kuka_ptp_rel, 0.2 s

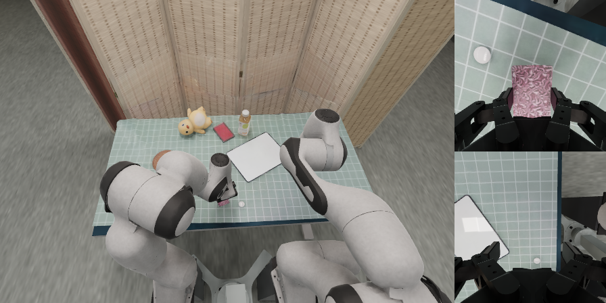R joints 1 -41 -1 -153 0 112 46, 334 -244 310, 2 1 -100, -100 0 -2, 85. L joints -23 -1 -7 -160 -1 159 84, 327 58 66, 0 -1 -100, -37 93 0, 50. Camera -143 43 1149, 56 -1 -83, 0 -100 1

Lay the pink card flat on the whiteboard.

L: PTP_REL {A1 0.01, A2 1.79, A3 -0.06, A4 2.74, A5 0.69, A6 -1.03, A7 -0.69}
L: GRIP(10.2)
